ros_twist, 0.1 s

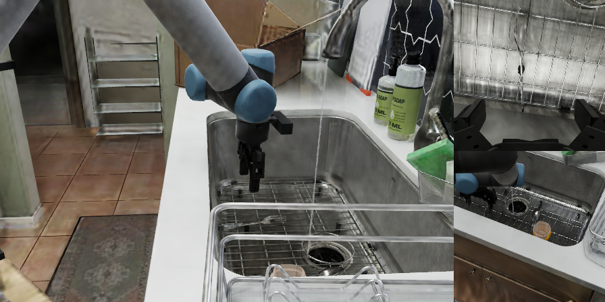R 615 -86 168, -5 2 -100, -59 -81 1, 85. Camera -108 -659 648, 68 61 -40, 66 -75 0

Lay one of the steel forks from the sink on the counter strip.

twist: {linear: {x: 0.004, y: 0.011, z: -0.074}, angular: {x: 0.08, y: 0.08, z: 0.02}}
gripper: {position: 0.085}
